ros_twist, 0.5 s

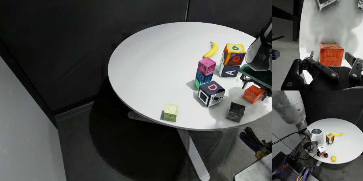R 429 -120 30, 0 0 -100, 99 13 0, 88. Camera 142 544 655, 66 -24 -71, -43 -90 -9

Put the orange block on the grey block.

twist: {linear: {x: 0.001, y: -0.001, z: 0.000}, angular: {x: 0.00, y: 0.00, z: -0.01}}
gripper: {position: 0.025}
